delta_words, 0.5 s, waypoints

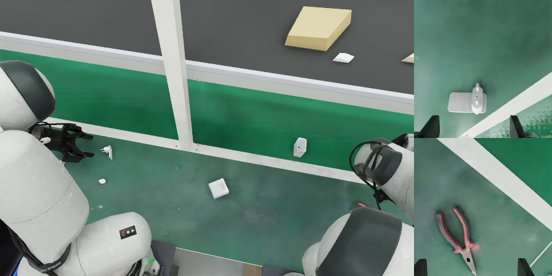R 556 779 228, 22 97 -3, 87 -19 45, 89. L -427 886 430, 69 70 16, -23 1 97, 72. Camera 950, 0 89 46, 100 0 0

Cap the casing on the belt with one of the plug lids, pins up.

R left 6 up 4 near 7 cw 2 tipleft 2 close 1 L right 1 away 1 tipaway 0 open 1
